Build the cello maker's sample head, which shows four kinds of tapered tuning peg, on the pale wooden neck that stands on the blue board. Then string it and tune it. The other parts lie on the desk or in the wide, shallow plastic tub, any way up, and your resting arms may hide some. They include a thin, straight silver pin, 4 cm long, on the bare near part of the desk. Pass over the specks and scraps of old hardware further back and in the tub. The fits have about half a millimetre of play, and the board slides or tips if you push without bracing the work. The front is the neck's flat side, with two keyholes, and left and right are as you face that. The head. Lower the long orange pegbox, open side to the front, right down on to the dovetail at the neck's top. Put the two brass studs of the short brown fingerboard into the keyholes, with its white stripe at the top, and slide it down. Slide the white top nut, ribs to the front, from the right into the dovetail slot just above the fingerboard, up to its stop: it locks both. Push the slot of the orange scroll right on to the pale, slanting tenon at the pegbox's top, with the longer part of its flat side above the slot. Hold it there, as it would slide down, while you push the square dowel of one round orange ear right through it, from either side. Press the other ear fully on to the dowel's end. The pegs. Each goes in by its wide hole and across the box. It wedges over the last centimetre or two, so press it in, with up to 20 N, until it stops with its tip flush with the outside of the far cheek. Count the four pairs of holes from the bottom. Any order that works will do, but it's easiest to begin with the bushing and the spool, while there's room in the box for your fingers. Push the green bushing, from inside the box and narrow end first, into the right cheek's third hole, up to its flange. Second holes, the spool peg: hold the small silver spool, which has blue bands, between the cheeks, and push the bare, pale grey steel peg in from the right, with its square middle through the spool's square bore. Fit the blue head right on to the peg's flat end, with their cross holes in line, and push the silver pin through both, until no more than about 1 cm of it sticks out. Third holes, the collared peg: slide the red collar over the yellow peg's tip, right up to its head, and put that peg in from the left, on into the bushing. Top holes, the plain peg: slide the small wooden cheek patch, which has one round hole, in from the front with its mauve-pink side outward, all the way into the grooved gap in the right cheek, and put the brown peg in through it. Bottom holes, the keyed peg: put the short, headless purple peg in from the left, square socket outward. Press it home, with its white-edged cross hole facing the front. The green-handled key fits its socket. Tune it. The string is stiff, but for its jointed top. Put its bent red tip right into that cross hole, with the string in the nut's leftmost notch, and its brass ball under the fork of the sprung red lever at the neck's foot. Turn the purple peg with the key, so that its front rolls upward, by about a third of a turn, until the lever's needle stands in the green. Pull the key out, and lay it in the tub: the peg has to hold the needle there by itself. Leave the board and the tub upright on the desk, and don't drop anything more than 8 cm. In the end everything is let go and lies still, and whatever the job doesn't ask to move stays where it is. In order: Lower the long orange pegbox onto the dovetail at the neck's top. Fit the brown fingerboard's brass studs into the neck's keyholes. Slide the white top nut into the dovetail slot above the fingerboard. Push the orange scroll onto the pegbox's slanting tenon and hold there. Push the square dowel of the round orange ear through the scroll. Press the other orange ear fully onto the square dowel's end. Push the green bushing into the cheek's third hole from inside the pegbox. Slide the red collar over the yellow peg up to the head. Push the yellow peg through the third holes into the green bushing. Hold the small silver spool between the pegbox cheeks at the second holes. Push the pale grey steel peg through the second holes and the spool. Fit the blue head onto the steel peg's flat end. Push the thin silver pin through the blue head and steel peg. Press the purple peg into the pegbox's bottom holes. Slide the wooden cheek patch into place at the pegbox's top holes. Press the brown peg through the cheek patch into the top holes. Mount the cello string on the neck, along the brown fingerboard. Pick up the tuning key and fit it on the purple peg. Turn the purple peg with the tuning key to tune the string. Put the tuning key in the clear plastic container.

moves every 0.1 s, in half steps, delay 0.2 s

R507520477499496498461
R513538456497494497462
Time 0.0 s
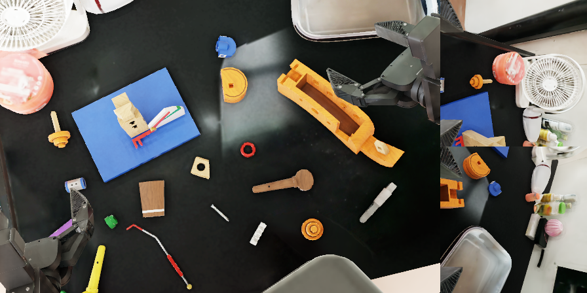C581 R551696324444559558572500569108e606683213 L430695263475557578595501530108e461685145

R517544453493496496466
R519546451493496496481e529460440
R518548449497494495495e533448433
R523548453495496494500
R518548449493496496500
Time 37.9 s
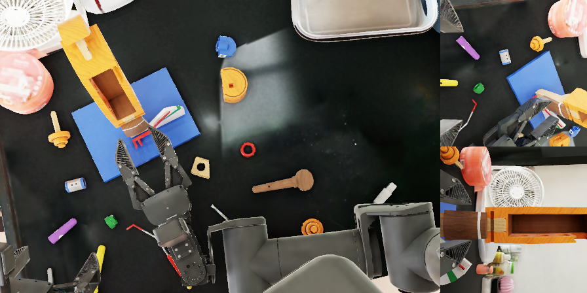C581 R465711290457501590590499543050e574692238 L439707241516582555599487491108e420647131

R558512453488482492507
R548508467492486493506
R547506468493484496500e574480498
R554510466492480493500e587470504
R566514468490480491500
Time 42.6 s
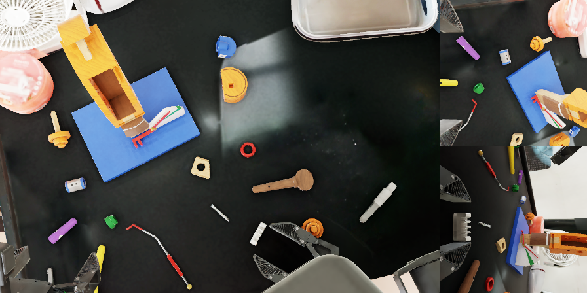C581 R518728245416524549550500587057e630663242 L439707241516582555599487491108e420647131

R489502507
R494500506500500500460
R497500503501500498460
R497500503502500501460
R497498503502500501460
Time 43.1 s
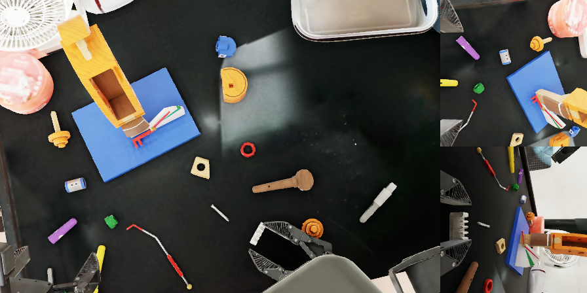C581 R517728246416525549550500587041e630664242 L439707241516582555599487491108e420647131

R499500504500500500460
R499500502500500500460
hold
hold
hold
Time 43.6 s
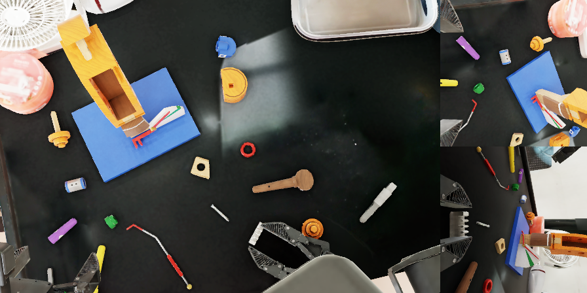C581 R516728247416524549550500587041e630663243 L439707241516582555599487491108e422648130

hold
R499480502 L518516516511500493500
R497460503503498497490 L534530531523500486500
R494454506506492494490 L553542531525500480500
R491460508507488492490 L556542530525500478500
R488472517512484487490 L551544530523500478500
R485478523515480486490 L550548528523500480500
R482482526518478482490 L531530516512500489500
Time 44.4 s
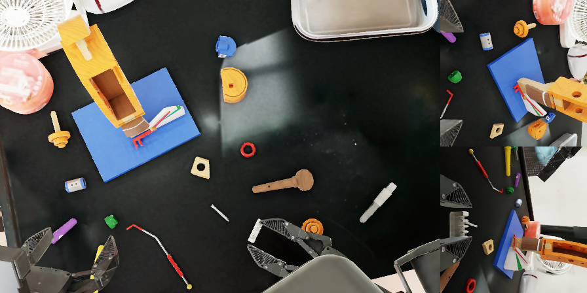C581 R515720248414528543542491590041e633656249 L448714251526564573596476487108e431654125

R481486528520476481490 L516514503
R479484529520474481490 L501498504
R480486532518474481490
R480484530520476481490
R480484530520476481490
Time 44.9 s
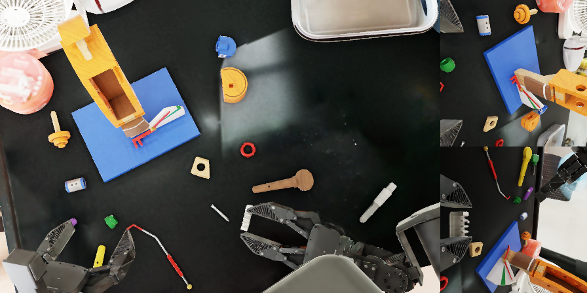C581 R510718254412537528517470594041e634647258 L452718253529559576595472486108e435657124

R479484529520474481490
R478484531520474483490
R478484531520474483490
R480484532520476481490
R478482531522476482490
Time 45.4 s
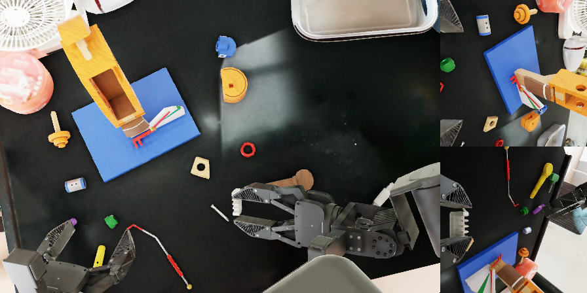C581 R506716260414550514488454588041e634641265 L452718253529559576595472486108e435657124

R477482528522474482490
R476484530520474483490
R476482530520476483490
R476482530520476483490
R475482528520474483490
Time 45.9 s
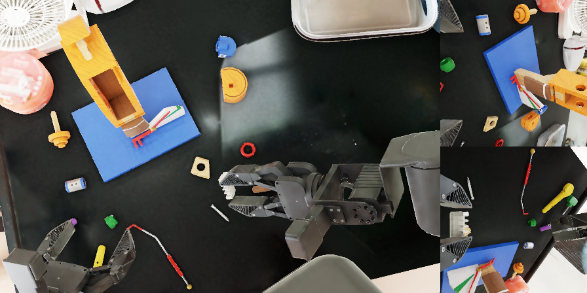C581 R502714267423564505459445573041e631641269 L452718253529559576595472486108e435657124

R474484530522474484490
R476486530520476483490e472532517
R476488530520476483490e468532517
R476486530520476483490
R476486530520476483490
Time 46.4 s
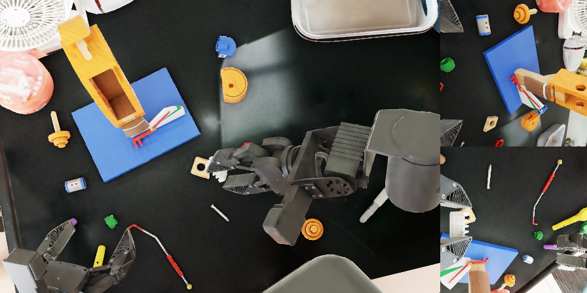C581 R497712273435576500435443550041e624647274 L452718253529559576595472486108e435657124

R474486530520474483490
R476488530520474481490
R476488530520474481490
R475486528520474483490
R476486530520474483490
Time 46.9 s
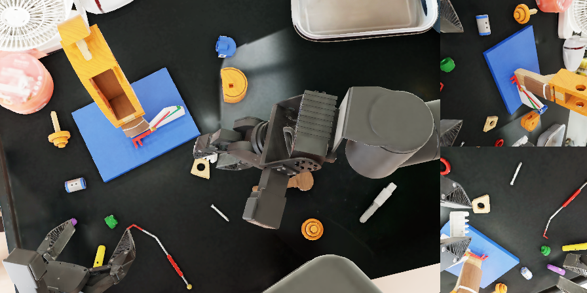C581 R493710279448585500418450526041e614651281 L452718253529559576595472486108e435657124

R476488530518474481490
R476488530520476481490
R474486530520476483490
R477488527518474481490
R477488528520474481490
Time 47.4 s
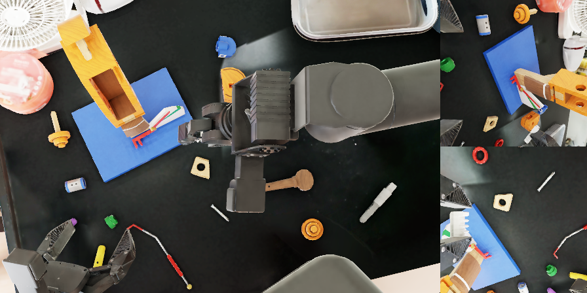C581 R489708286463593505407463498041e600651289 L452718253529559576595472486108e435657124

R477488528520474481490
R477490528518474481490
R477490528518474481490
R485492516512484489490
R484494510509488492490
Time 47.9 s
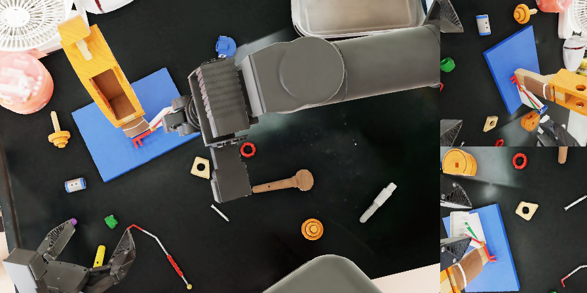C581 R484706293478596515406483470041e585648296 L452718253529559576595472486108e435657124

R486496510510486488490
R483494509509486490490
R484496505506492494490e469472512
R487500500506494495490e476470511
R487498502506494495490
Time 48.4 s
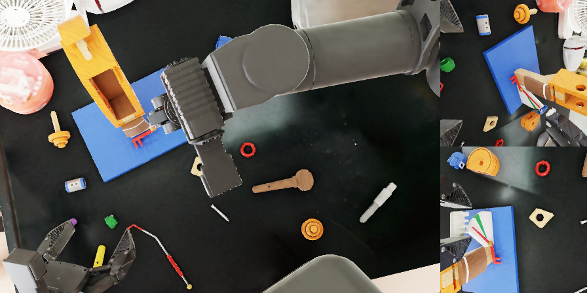C581 R480704296484597521409494458041e576644299 L452718253529559576595472486108e435657124

R487498500504494495490
R487498500504494495490
R492500500
R496500499e492482506
Re496482505
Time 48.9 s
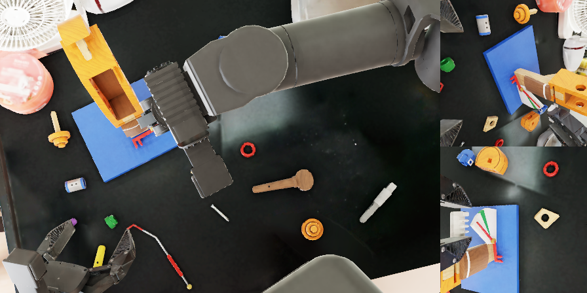C581 R477703297487596524411500454041e571639300 L452718253529559576595472486108e435657124

hold
hold
R501502496
hold
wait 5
R494498494
